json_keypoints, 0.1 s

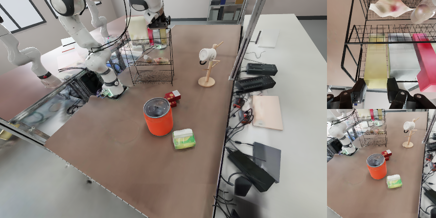R 394 361 458, -18 69 -70, -97 -25 0, 37. Camera 851 -610 748, -33 56 -76, 91 39 -11
{"arm": {"points": [415.7, 278.4, 542.3, 421.9, 368.3, 458.0, 366.7, 353.9, 457.8]}}

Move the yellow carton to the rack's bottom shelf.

{"arm": {"points": [417.1, 278.8, 577.4, 404.7, 363.6, 492.8, 385.3, 358.5, 492.9]}}
